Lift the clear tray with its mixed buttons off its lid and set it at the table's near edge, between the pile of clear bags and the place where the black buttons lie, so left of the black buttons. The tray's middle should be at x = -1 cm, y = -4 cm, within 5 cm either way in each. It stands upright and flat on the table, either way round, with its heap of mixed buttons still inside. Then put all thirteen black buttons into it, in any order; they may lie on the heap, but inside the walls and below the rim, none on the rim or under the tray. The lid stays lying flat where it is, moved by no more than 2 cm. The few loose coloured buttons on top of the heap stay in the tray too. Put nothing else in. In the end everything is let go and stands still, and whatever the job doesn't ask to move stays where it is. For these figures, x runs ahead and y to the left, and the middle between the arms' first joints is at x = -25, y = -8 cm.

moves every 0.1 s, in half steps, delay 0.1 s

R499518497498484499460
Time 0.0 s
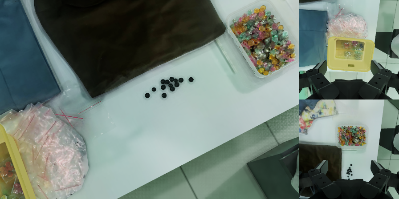C576 R561635337498600500547501412085e619552233 L428638261501600499550498413085e485552159

R496536494496470499460
R493570491493450495460
R489600490491438495460
R486628486489426494464
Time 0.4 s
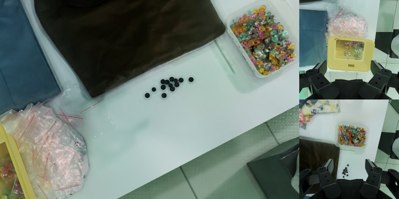C576 R561639336499600499560500420060e620551235 L428638261501600499550498413085e485552159

R486644486488418493473
R486650486488412491482
R486650486488408491490
R485650488486406491500
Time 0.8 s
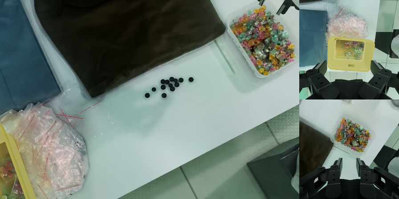C576 R559658333503600495586495450029e617548245 L428638261501600499550498413085e485552159

R487650489486404491500
R488644491486406491500
R490640492486408491500
R493620495486414491500
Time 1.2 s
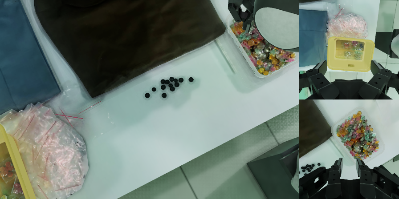C576 R557678331510599493599490495028e609544260 L428638261501600499550498413085e485552159

R494604498488418491500
R497580501490428492500
R498562506490436492500
R497542508493458495500
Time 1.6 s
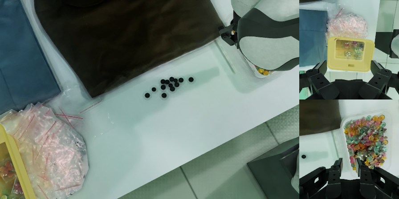C576 R557691329517598493593487534028e599544272 L428638261501600499550498413085e485552159

R496530511497474497500
R496520511498486499500
R497514509498492499500
R497512508
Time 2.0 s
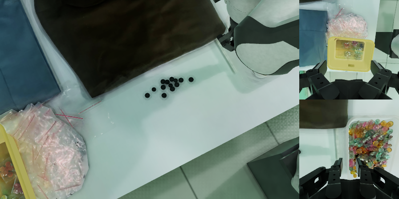C576 R557695330518598494588486546028e595545275 L428638261501600499550498413085e485552159

R495510507
R495510507
R496510505
R499508504
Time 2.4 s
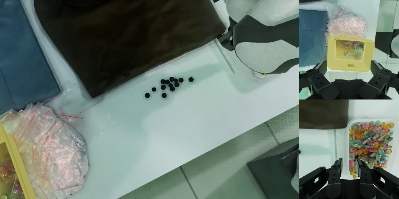C576 R556695330518598494587487547028e595545276 L428638261501600499550498413085e485552159

R499506502
hold
hold
hold
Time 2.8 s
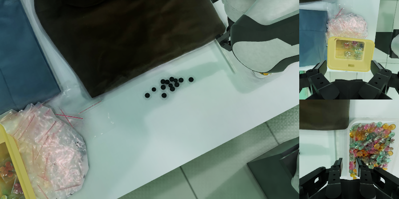C576 R556696331519598493587486548028e593545278 L428638261501600499550498413085e485552159

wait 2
R503512499
R503524497
R506534496
R509538493
R509534493
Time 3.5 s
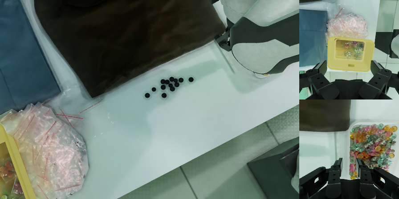C576 R556699331519598494587487548028e591546279 L428638261501600499550498413085e485552159

R509526493
R507516494
R506508496
R504504495
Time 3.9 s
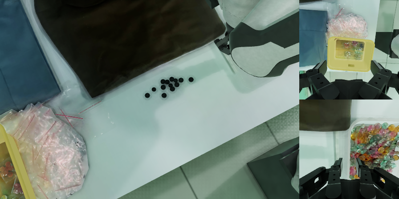C576 R557702331519598493586487549028e589547282 L428638261501600499550498413085e485552159

R503502497
R503502497501504498472
R504502495501504498472
R504502495501504498476
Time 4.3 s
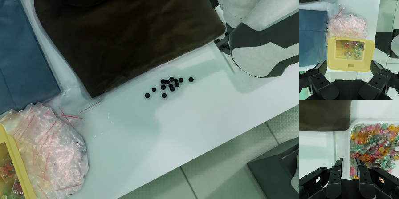C576 R557702331519598493586486548020e589547282 L428638261501600499550498413085e485552159

R503502497500502500485
R503502499500502500493
hold
hold
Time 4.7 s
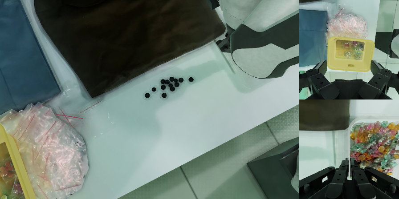C576 R557702330519598493587486547003e589547282 L428638261501600499550498413085e485552159

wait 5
R499488497
R499476497
R499462497
R499448497
R487440489500512500497
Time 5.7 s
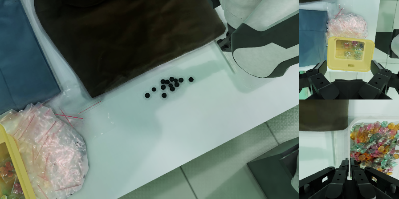C576 R557702330519598493587486547003e589546282 L428638261501600499550498413085e485552159

R475438480500524500497
R446446461500542500497
R424454446498552499497
R395464427496562499497
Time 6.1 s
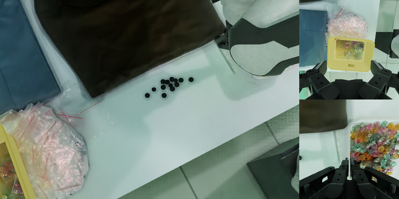C576 R554697328518598492593486534003e592545278 L428638261501600499550498413085e485552159

R373470417496568499497
R360474412497574497497
R354478410495578496497
R352484409493580495497
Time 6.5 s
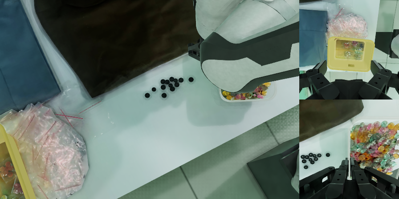C576 R538695316513598487599487500003e589545275 L428638261501600499550498413085e485552159

R352488409493582495497
R350490410492584497497
R350490410492584497497
R353490414494580498497
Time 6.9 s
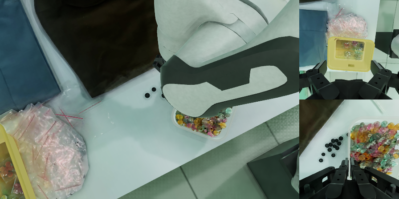C576 R519695303508598482590485459003e583547275 L428638261501600499550498413085e485552159

R355490419494578500497
R371498429494572500497
R384506438494568500497
R410514454496560500497
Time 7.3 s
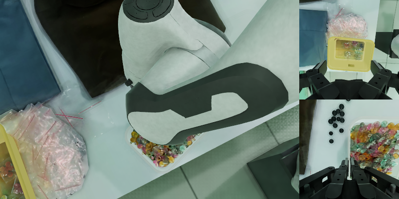C576 R502695292501598480567485428003e576549275 L428638261501600499550498413085e485552159

R428522465496554500497
R449524477496536500497
R461522484496520500497
R468516488497510503497
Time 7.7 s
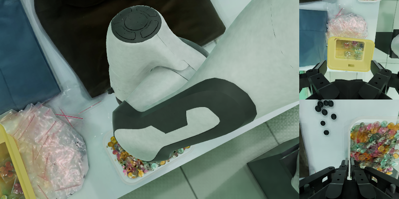C576 R495700288497598480548484414003e569551277 L428638261501600499550498413085e485552159

R467510490497506503497
R468502488
R468500488
R471500487
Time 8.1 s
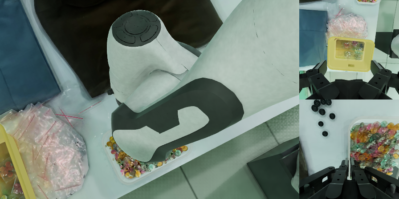C576 R495703288496598480545484412003e567553278 L428638261501600499550498413085e485552159

R473500488
R473498488
R474498488
R476498489
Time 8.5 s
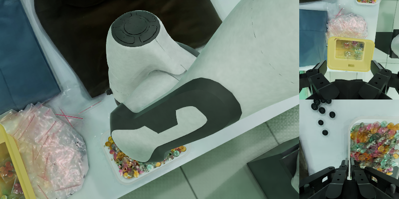C576 R494703288495598480544484412003e566553278 L428638261501600499550498413085e485552159

R482498491
R491498495
hold
R504498501
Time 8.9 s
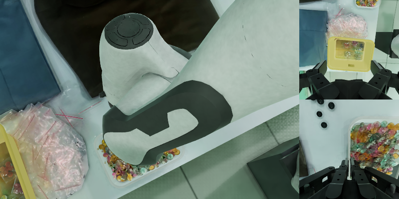C576 R491703286494598479544483412003e565554278 L428638261501600499550498413085e485552159

R505498504
R506498502
R506498502
R506498502
R506498502
R506498502
R506498502
R506498502
R506498502
R504498501
R504498500
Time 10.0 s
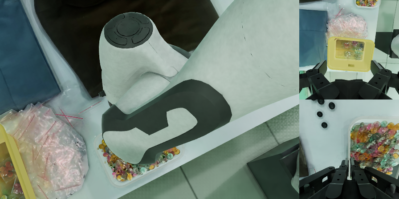C576 R491703286494598479544483412003e565554278 L428638261501600499550498413085e485552159

R504498500
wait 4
R503498499500498500521
R503498499500498500521
R503498499500500500518
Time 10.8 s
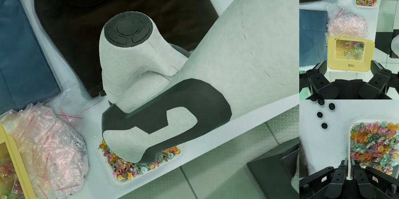C576 R491703286495597478545483412010e565554278 L428638261501600499550498413085e485552159

R497498501501500503510
R497496501
R495496502
R495496502
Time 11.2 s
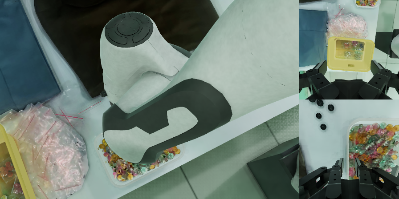C576 R492703286496597478545482413024e565554278 L428638261501600499550498413085e485552159

R497498501
hold
hold
hold
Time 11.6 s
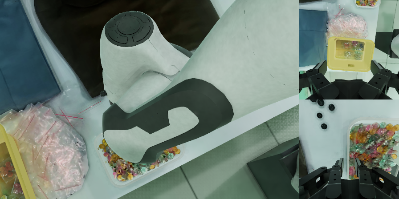C576 R492703286495597478545483413024e565554278 L428638261501600499550498413085e485552159

hold
R498480499
R498460499
R520444520503504499509
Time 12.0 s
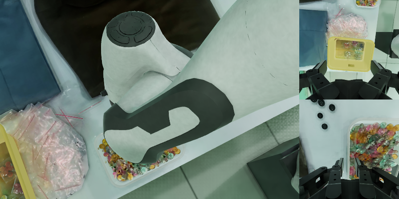C576 R491702287494597479545484412024e566553277 L428638261501600499550498413085e485552159

R546434538504510495509
R581448564507516492505
R607464584510520489500
R622492592514524486500
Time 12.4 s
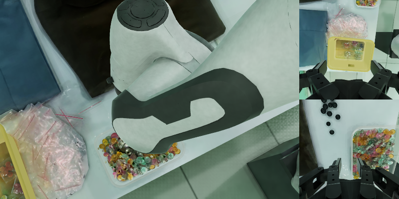C576 R496695293492598481542486410033e573550275 L428638261501600499550498413085e485552159

R626512591514528486500
R611536579516528487500
R595556571517528489500
R567566550517528489500
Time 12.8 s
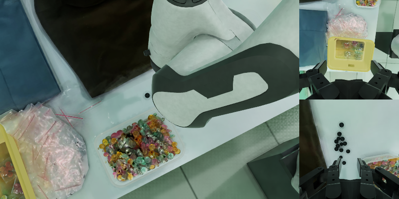C576 R513697307495599489530491405032e580547276 L428638261501600499550498413085e485552159

R544572536516528491500
R520566520514524490500
R507558511512522492500
R496544505507514492500
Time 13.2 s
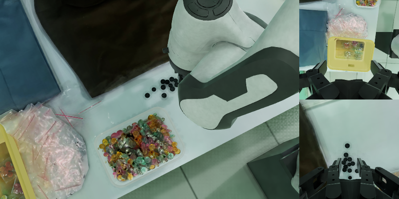C576 R521704313498600497518498402032e577549279 L428638261501600499550498413085e485552159

R493536502504510495500
R492528505503506497500
R491524507
R491522507
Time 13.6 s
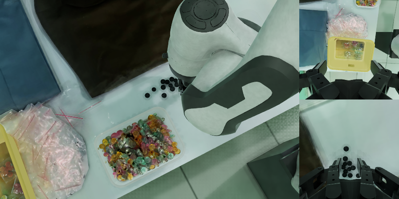C576 R522708312499600499514499401032e574550281 L428638261501600499550498413085e485552159

R492520505
R492520505
R492520505
R492520505
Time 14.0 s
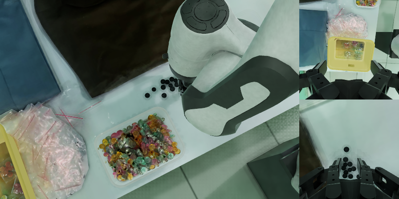C576 R522709312499600499514500401032e573551281 L428638261501600499550498413085e485552159

R492520504
R492518504
R492518504
R492516505
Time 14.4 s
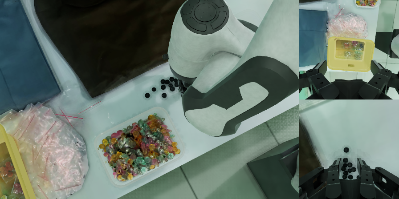C576 R522709312499600499514500401032e572551282 L428638261501600499550498413085e485552159

R492516505
R492514505
R492512505
R494508504
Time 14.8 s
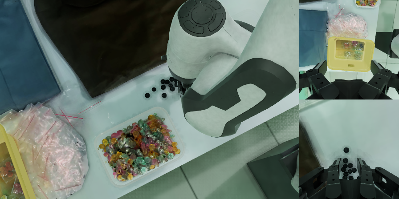C576 R522711312500600500513500401032e571552282 L428638261501600499550498413085e485552159

R497502503
hold
hold
R501496498
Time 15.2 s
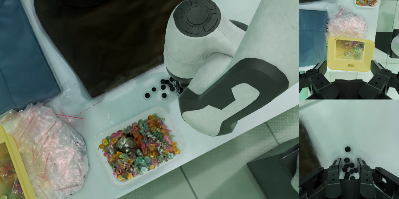C576 R521712313500600500512500401032e569553283 L428638261501600499550498413085e485552159

R503496499
R503496499
R503496499
R503496499
R503496499
R503496499
R503496499
R503496499
R503496499
R503496499
R503498497
R503498497
R503500497
hold
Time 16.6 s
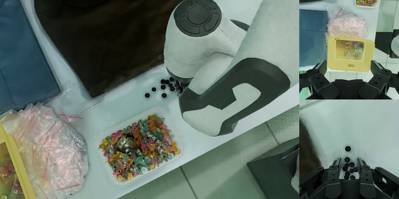C576 R521711313500600500512500401032e569553283 L428638261501600499550498413085e485552159

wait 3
R500504500
R500510500
R500510500
R500510500
R497510501500500500468
R497510501500500500468
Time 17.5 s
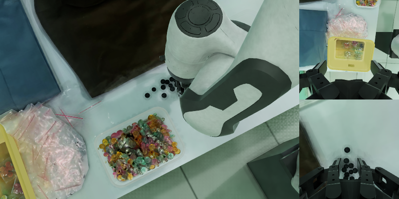C576 R521711313500600500512500401031e569553283 L428638261501600499550498413085e485552159

R497508501500500500471
R497508501500500500480
R497508501500500500484
R497508501500500500485
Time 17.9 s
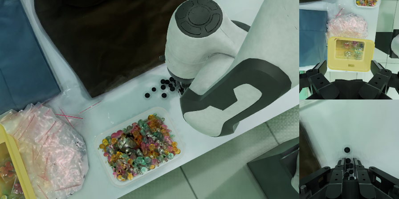C576 R521711313500600500512500401015e570552282 L428638261501600499550498413085e485552159

R497508501500500500485
R497508501
R500508500
R500508500
R500508500
R500484500
R500460500
R494428487498486499490
R488396474499472497490
R472382443498456499490
R461382415500444500490
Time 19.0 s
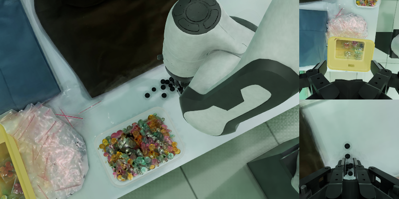C576 R519706312500600500520500402015e574550280 L428638261501600499550498413085e485552159

R454408389500434500490
R452436376501426498490
R459476380501422498490
R464506391500422496490
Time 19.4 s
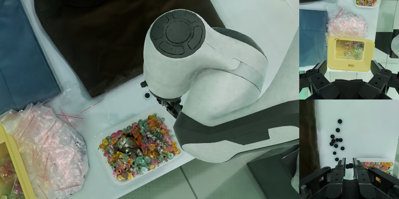C576 R510694296499600500550501413015e582546271 L428638261501600499550498413085e485552159

R475528423500426496490
R478544449500428496490
R482542479501436498490
R485536494501444498490
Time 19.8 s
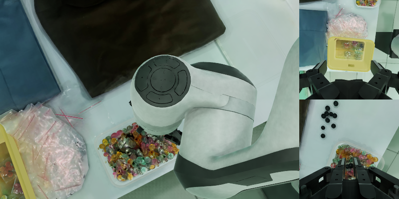C576 R507698283500600500578500438015e579547269 L428638261501600499550498413085e485552159

R487522501500462500490
R488508504500478500490
R489498507500488500490
R489494507500492500490
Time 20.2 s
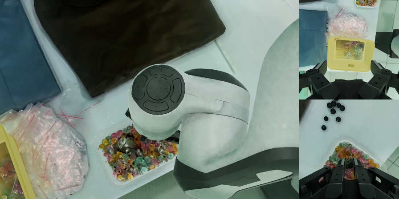C576 R506702282501600500588499453015e574549271 L428638261501600499550498413085e485552159

R491492507
R491494507
R493494506
R499496504
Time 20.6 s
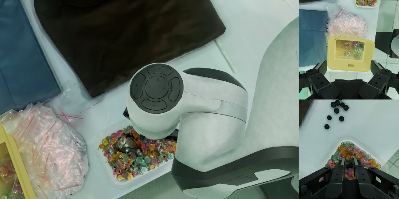C576 R505702282500600500589500455015e574549271 L428638261501600499550498413085e485552159

hold
hold
hold
hold
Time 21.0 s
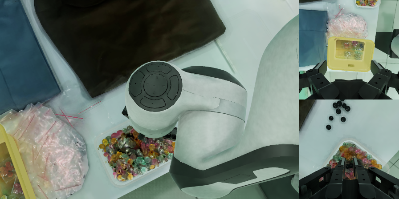C576 R505702283500600500590500456015e574549271 L428638261501600499550498413085e485552159

hold
hold
hold
R502482505500504500514
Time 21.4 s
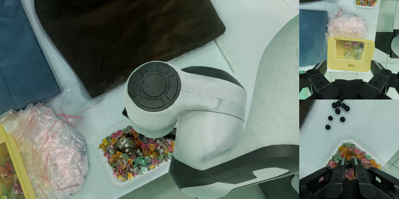C576 R505702283501600500590499456015e574549271 L428638261501600499550498413085e485552159

R503466510500506500508
R511454538501508503508
R520444563501510503500
R535454590501512503500
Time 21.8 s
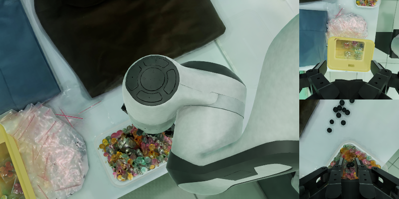C576 R505699286501600500589499454023e576548271 L428638261501600499550498413085e485552159

R546468607499514502500
R554494614499514502500
R557516611499514502500
R553540594499514502500
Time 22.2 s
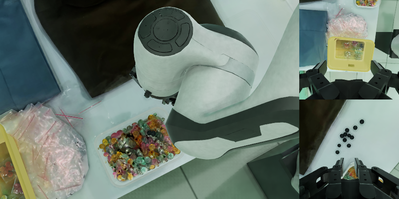C576 R510695302501600500586499448023e581547273 L428638261501600499550498413085e485552159

R541560579499514502500
R527572555499512504500
R514576537500512504500
R502566522501510503500
